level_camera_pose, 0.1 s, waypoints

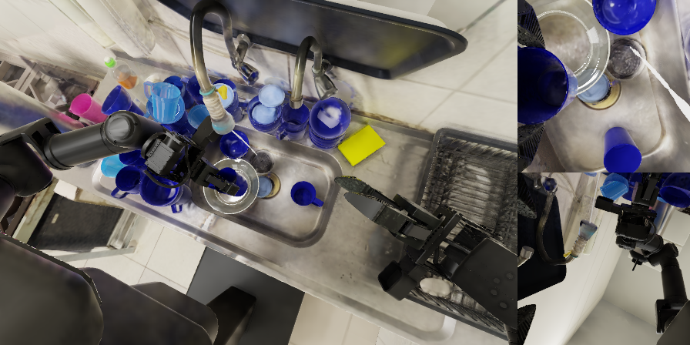R 54 402 93, -85 -23 47, 0 -89 -45, 95. L -204 704 161, 31 95 -5, 73 -27 -63, 81. Camera 866, -16 95 26, 99 16 0
R514601273415477547500411455095 L449676290531595495573473437081

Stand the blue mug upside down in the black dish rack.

R514600273415477547499411455094 L457663288551586493569454444066
